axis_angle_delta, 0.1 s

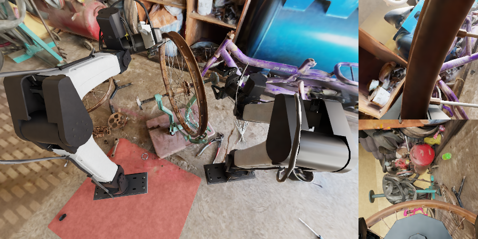R 381 -228 388, 89 44 -9, -9 -1 -100, 98. L 446 -20 546, 32 -95 0, -59 -19 -78, 14. Camera -60 -3 790, 51 -6 -86, -12 -99 0

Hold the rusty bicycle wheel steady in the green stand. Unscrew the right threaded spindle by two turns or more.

right position: -1.2 -0.4 -1.8; rotation: -0.27 0.96 0.05 19.0; gripper: 9.8
left position: 0.0 0.0 0.0; rotation: 0.08 0.63 0.77 0.1; gripper: 0.0
